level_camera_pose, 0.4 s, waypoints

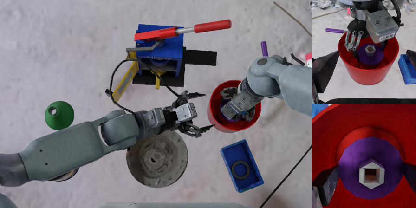R 245 1253 224, -13 98 -12, -69 0 72, 80. L 156 1118 202, 84 47 26, 30 0 -96, 91. Camera 1329, 0 98 19, 100 0 0
R561813306487598488431500572080 L539780301584547526530500404091

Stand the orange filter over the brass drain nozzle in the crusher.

R562810306487598488432500573039 L539780301584547526530500404092
